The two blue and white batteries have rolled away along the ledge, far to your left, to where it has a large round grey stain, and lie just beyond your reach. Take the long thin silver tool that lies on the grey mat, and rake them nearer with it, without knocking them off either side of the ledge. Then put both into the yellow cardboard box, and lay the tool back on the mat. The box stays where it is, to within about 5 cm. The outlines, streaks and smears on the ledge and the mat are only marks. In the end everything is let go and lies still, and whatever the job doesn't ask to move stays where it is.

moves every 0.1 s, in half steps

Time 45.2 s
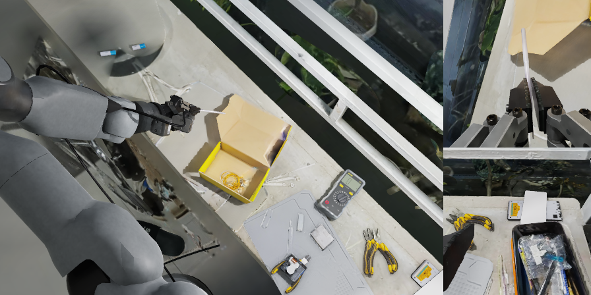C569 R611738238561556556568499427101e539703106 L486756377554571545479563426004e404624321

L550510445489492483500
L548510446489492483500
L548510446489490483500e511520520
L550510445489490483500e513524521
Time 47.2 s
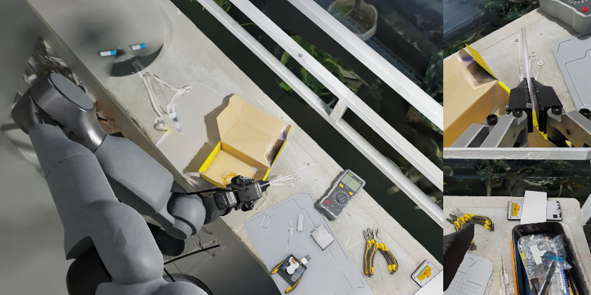C569 R611738238561556556568499427101e539703106 L534768327568560541536521409004e418671335

L544524454484486493500e521584487
L543528455486486491500
L541532454484486493500
L538536456484486493500
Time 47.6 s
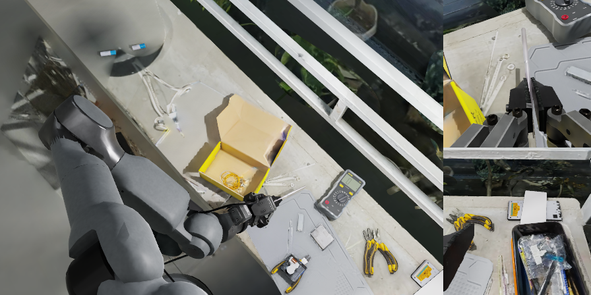C569 R611738238561556556568499427101e539703106 L543773318567561542546509412004e424687332

L537532461486486491500
L521524476490490496500
L514524486494494497500
L513526490496496499500
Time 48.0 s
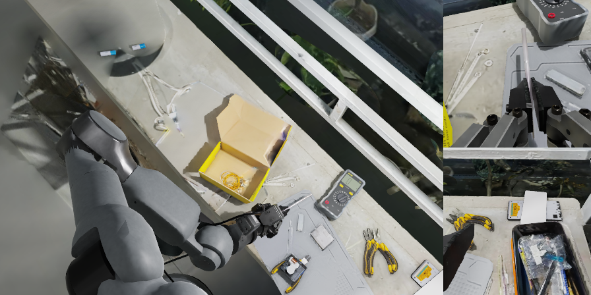C569 R611738238561556556568499427101e539703106 L547779313567561542552502415004e428697329

L510528487496496499500
L507520493e501522484
L501518496
L501516499
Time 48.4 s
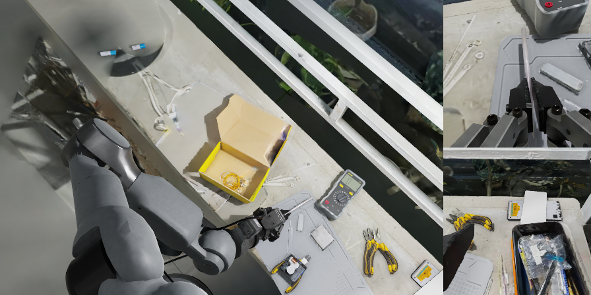C569 R611738238561556556568499427101e539703106 L548783312566562542554500416004e429701326

L501516499
L501516499
L500516497
L501516496
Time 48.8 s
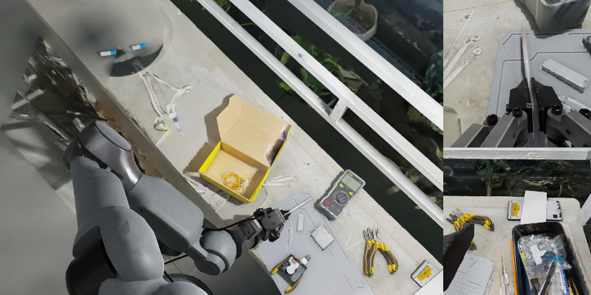C569 R611738238561556556568499427101e539703106 L549785312566561543554500416004e430702326

L501510496497500500519
L499504496499500501519
L499500499500500500514
hold
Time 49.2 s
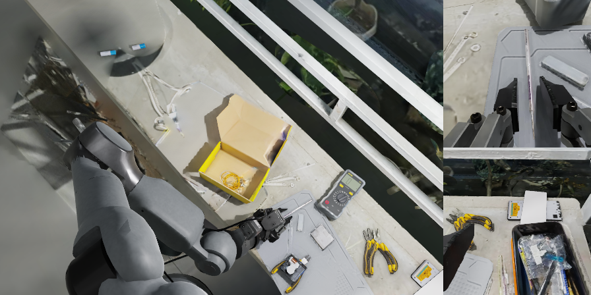C569 R611738238561556556568499427101e539703106 L549786312566562543554500416022e430703325

hold
hold
hold
hold
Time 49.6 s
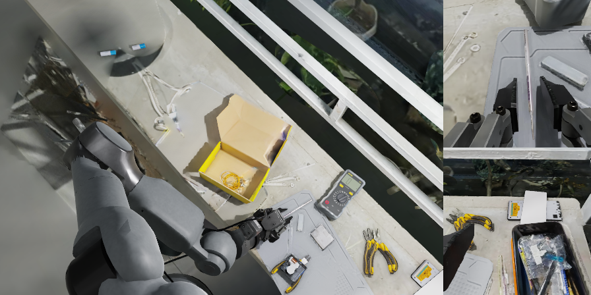C569 R611738238561556556568499427101e539703106 L549786312566562542554500416022e429702326

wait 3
L499476501
L496450504
L490438518507508504500
L486438531513514507500
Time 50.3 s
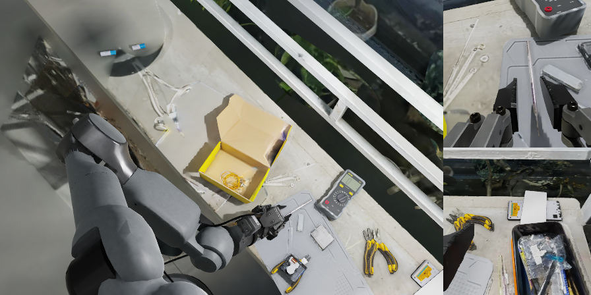C569 R611738238561556556568499427101e539703106 L546778313566563541550504414022e427696329

L476444541516518507500
L472450542517520509500
L467458549520518509500
L467460547518518507500
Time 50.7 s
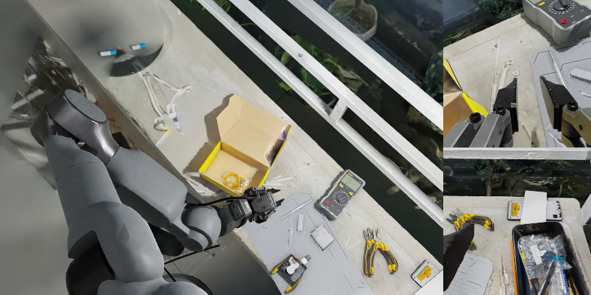C569 R611738238561556556568499427101e539703106 L540769322568561540537518409022e420679333

L462468549517520509500
L462472552518520510500
L459478555517518511500
L457478554516518510500
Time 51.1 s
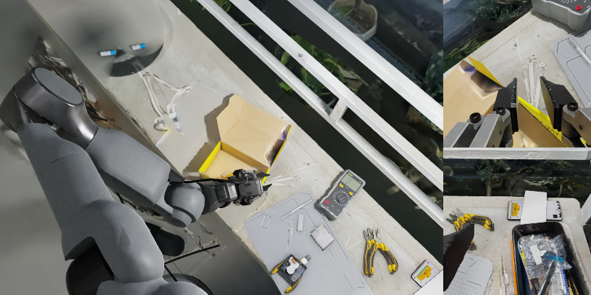C569 R611738238561556556568499427101e539703106 L532764331570562536521530407022e414662334

L457482556517518511500
L457488559517516511500
L457488562516516510500
L456490563516516510500
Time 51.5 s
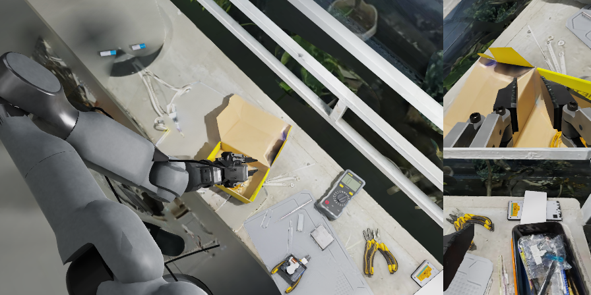C569 R611738238561556556568499427101e539703106 L523762341570564533506541409022e410648332

L454492565517516511500
L457494562516514513500
L456496563514514511500
L459494563514516511500e506456494
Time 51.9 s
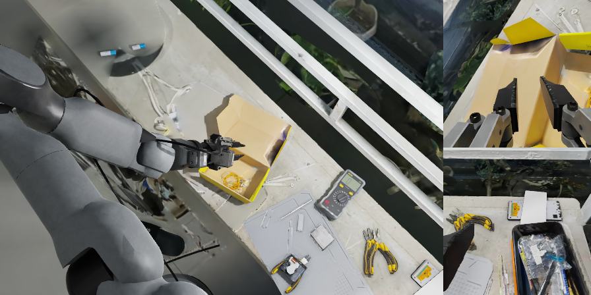C569 R611738238561556556568499427101e539703106 L515761352568566531491549414022e408638329

L454498565514514514500e508458497
L456500561514514514500
L453500561511514514500
L454500562511514514500
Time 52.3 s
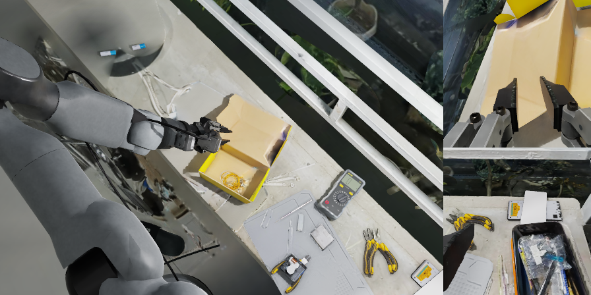C569 R611738238561556556568499427101e539703106 L505761363565571528475554420022e409631328

L454500565514514514500
L454500562513514516500
L454500562510512516500
L456500563511512514500
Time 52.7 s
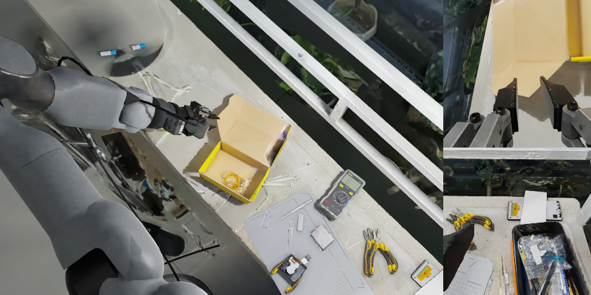C569 R611738238561556556568499427101e539703106 L496762373559576527461556427022e409628328

L454500562513514516500
L453502561511512517500
L454500562511512517500
L456500561511512517500e511494506
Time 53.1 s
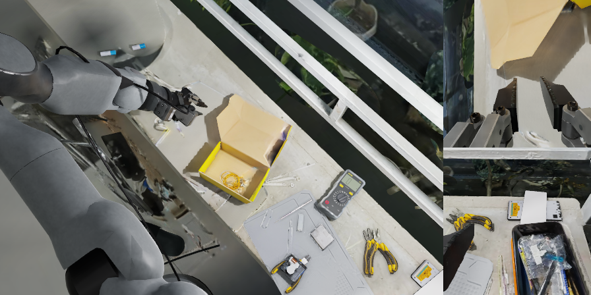C569 R611738238561556556568499427101e539703106 L487764384552581526446556436022e410628328

L456500563511512517500e511498509
L454502559510512518500
L454502562508510517540
L457504559508510517540
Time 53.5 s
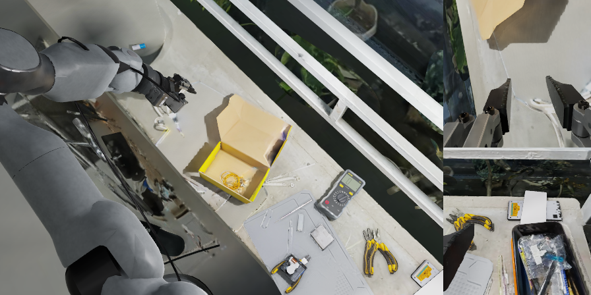C569 R611738238561556556568499427101e539703106 L477765395543586527433551445044e411629329

L456504561510510518529
L459502558511510517510
L459504558511508517500
L457506556508508517500
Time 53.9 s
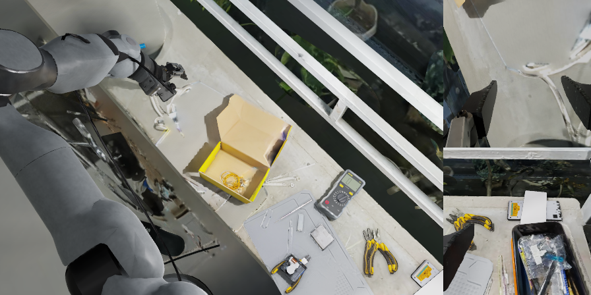C569 R611738238561556556568499427101e539703106 L467767405533590530423544454062e411632330

L457504556508508517500
L457502559510508518500
L459504558510508518500
L460504556510506518500
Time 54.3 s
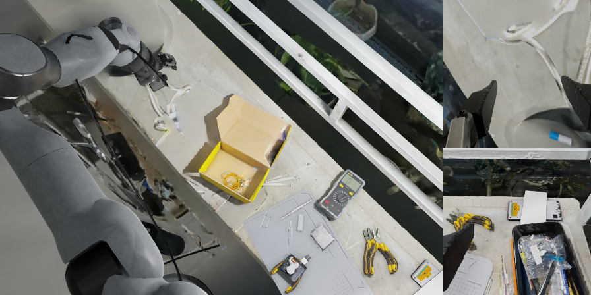C569 R611738238561556556568499427101e539703106 L457769416522592533414534462062e411638331

L457506556510506518500
L460506556510506518500
L459506555510504518500
L463506556510504518500
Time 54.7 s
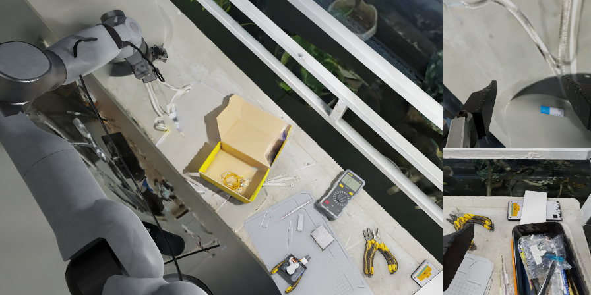C569 R611738238561556556568499427101e539703106 L447771426509592538407522469062e411646332

L462506558510504518500
L464506558511504517500
L462506558511502517500
L464508555511502514500
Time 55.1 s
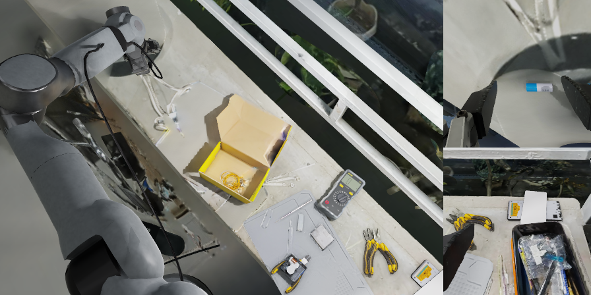C569 R611738238561556556568499427101e539703106 L438774437497589545404509474062e411657333

L481504535507500507500
L484504530506500509500e504542499
L483506534507502510500
L484510530507500507500
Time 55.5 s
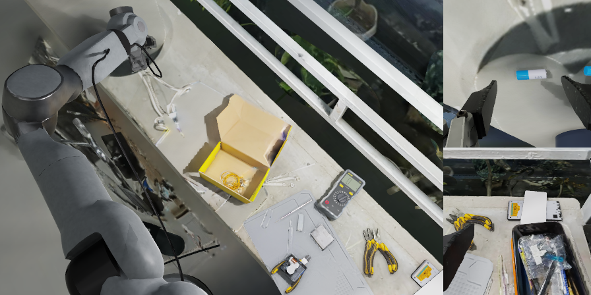C569 R611738238561556556568499427101e539703106 L433776443490587549403502476062e413666333

L486504523506500506500
L496506518
L496512516
L500512514
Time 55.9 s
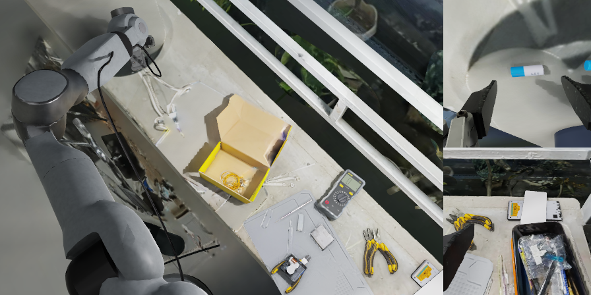C569 R611738238561556556568499427101e539703106 L431778447489586550403501476062e415671333

L499508513501498501500
L499508513
L499512510
L497510511
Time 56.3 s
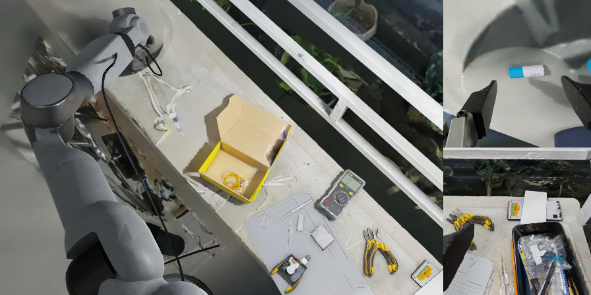C569 R611738238561556556568499427101e539703106 L430780449487585551403500476062e417674333

L499504507
L503500503
hold
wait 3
L500512508
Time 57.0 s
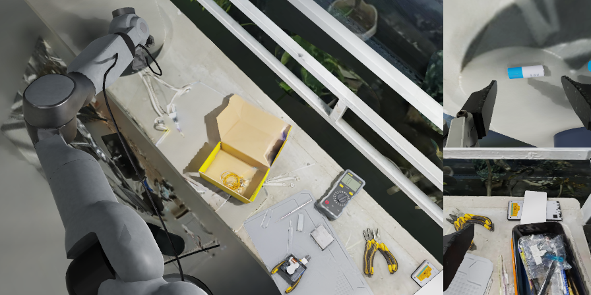C569 R611738238561556556568499427101e539703106 L430780449487585551403500476062e418676334

L499524516500498500500
L497524511
L499518510
L494514511
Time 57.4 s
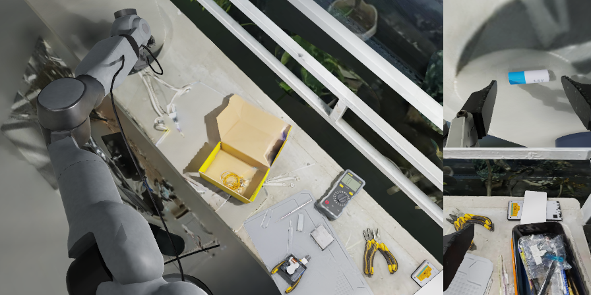C569 R611738238561556556568499427101e539703106 L430785452487585551403500475062e423681334

L497514508
L499510504
L497508506
L497510506
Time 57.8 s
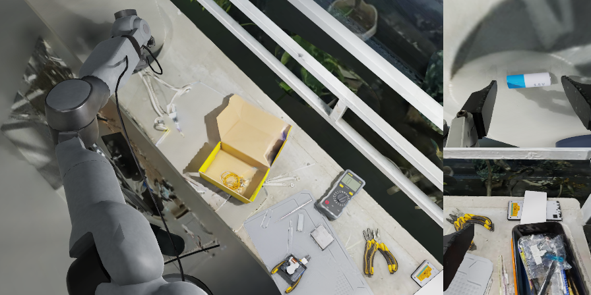C569 R611738238561556556568499427101e539703106 L430787453487585551403500475062e426683335

L499514507
L499512507
L497506503500498500492
L499500501500498500492
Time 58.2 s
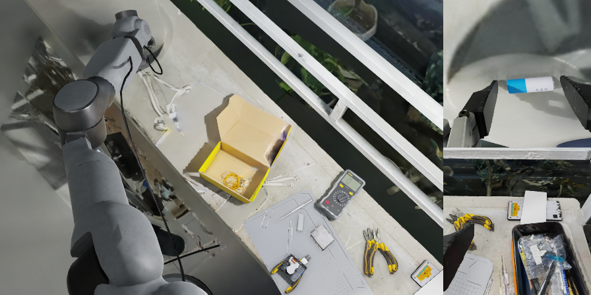C569 R611738238561556556568499427101e539703106 L429788454487585551403500475058e429685336

L500500500500498500484
L500500500500500500484
L500500500500500500484
L500500500500500500484
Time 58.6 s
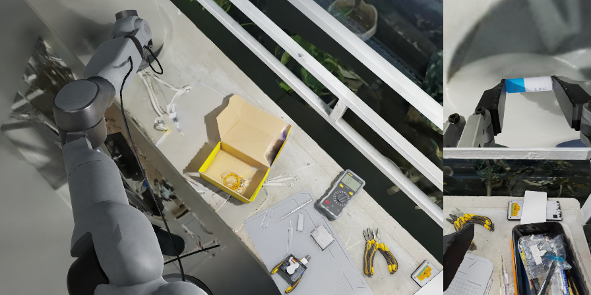C569 R611738238561556556568499427101e539703106 L430788454487585551403500474044e429685336

L500500500500500500484
L500500500500500500492
L500500500500500500492
L500500500500500500492
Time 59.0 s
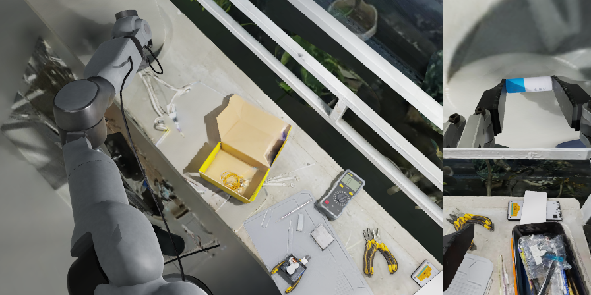C569 R611738238561556556568499427101e539703106 L430788454487585551403500474044e427684335

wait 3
L506476483
L511452466
L524446456499506501490
L537458449496510501490
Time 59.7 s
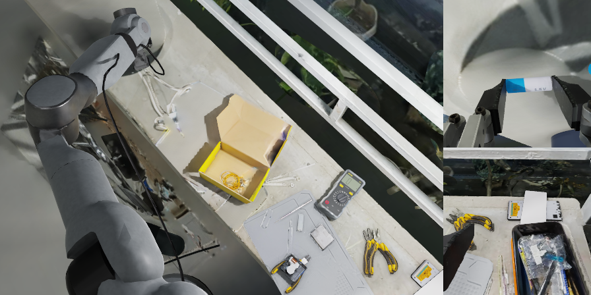C569 R611738238561556556568499427101e539703106 L432780447487586550403500474044e417675333

L544474445493514501490
L543482446494514503490
L543486446494514503490
L545488444493514501490
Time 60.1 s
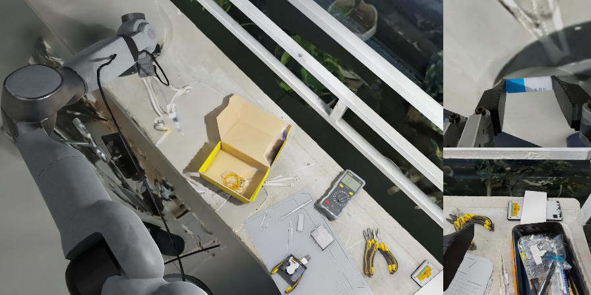C569 R611738238561556556568499427101e539703106 L441776437491588547402499483044e412663333

L543488446493512501490
L541490445493512501490
L541490445493512501490
L541488445494512503490
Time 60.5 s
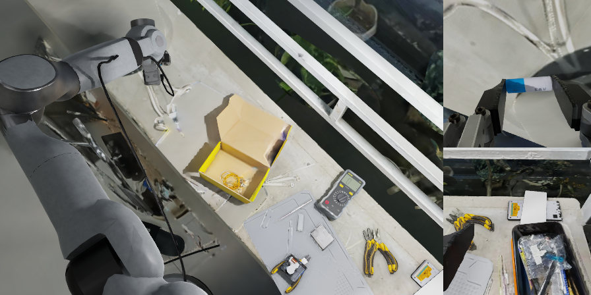C569 R611738238561556556568499427101e539703106 L449773426494590544400498490044e411654333

L541488445493512501490
L543490444492514503490
L540488446493512501490
L543488444493512501490
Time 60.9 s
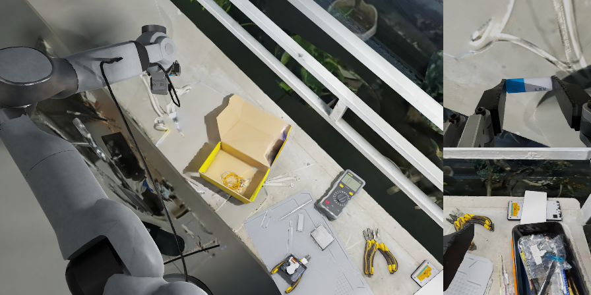C569 R611738238561556556568499427101e539703106 L458771416497592540400497499044e411648333

L540488446494512503490
L544490445493512501490
L544488445493512501490
L545486446494512500490
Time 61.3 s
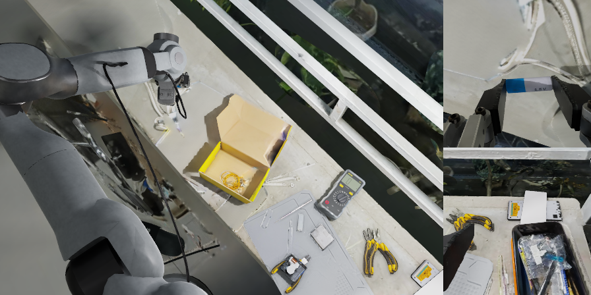C569 R611738238561556556568499427101e539703106 L466769404498593536400495507044e411644332

L547486448493512499490
L544488448493512499490
L545488449494512500490
L545488446493512501490
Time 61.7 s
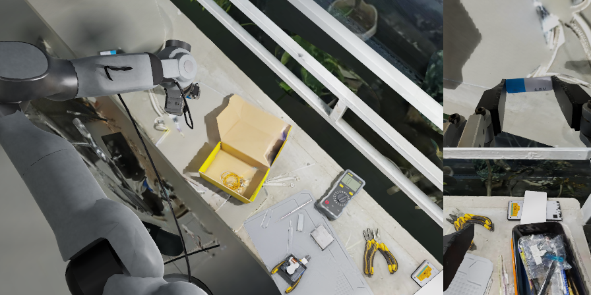C569 R611738238561556556568499427101e539703106 L474767394500595531401495515044e411643332

L550490445494512500490
L548492446494512500490e503502503
L547494445493512499490e503508503
L543496444493512499490
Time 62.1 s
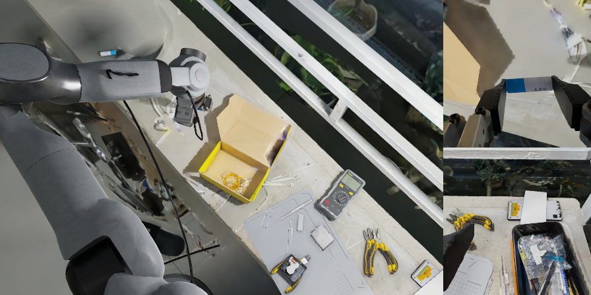C569 R611738238561556556568499427101e539703106 L483765383502596527403496523044e411645333

L544496442493512499490
L544496442493512501490
L548496444494512500490
L551496444493512499490
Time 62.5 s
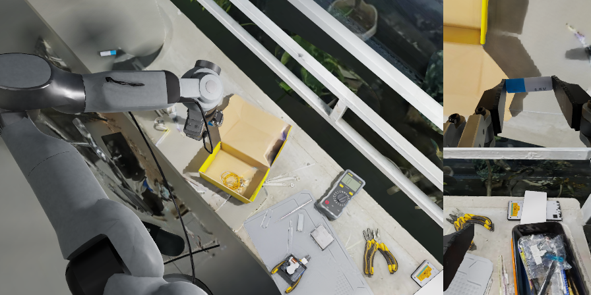C569 R611738238561556556568499427101e539703106 L490765371503598522405496532044e411653333

L547496445493512499490
L548496446494510497490
L547496445493512499490
L548496444493512499490
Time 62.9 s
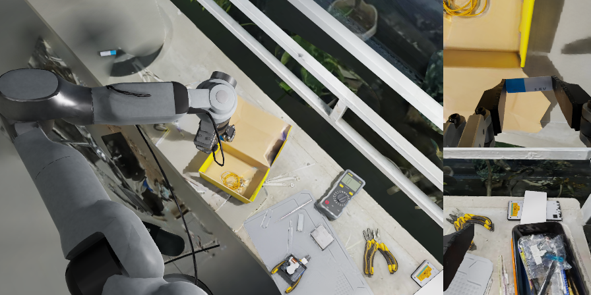C569 R611738238561556556568499427101e539703106 L499765360504599516408497539044e412664332

L548496446493510499490
L547498445493512499490
L544512448493512499490
L541524451493512499490
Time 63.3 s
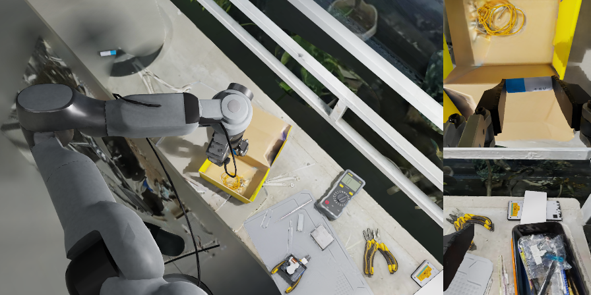C569 R611738238561556556568499427101e539703106 L508767349506599511411500547044e416676332

L530544468497508500490e527526507
L518556485e523514509
L503538494
L500534497
